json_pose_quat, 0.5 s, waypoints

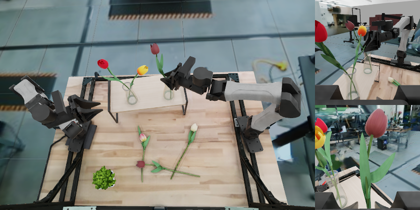R 184 -16 305, 52 85 -8, 85 -52 -8, 30. L 25 259 329, 45 -89 -7, -89 -45 -1, 30. Camera -302 -28 1035, 43 5 -90, 1 -100 -5
{"right": {"position": [0.184, -0.016, 0.305], "rotation": [0.357, -0.653, -0.334, -0.578], "gripper": 0.030}, "left": {"position": [0.025, 0.259, 0.329], "rotation": [0.357, 0.621, -0.386, 0.582], "gripper": 0.030}}

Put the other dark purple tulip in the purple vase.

{"right": {"position": [0.185, -0.021, 0.320], "rotation": [0.365, -0.643, -0.326, -0.589]}, "left": {"position": [0.025, 0.260, 0.330], "rotation": [0.358, 0.621, -0.386, 0.581]}}
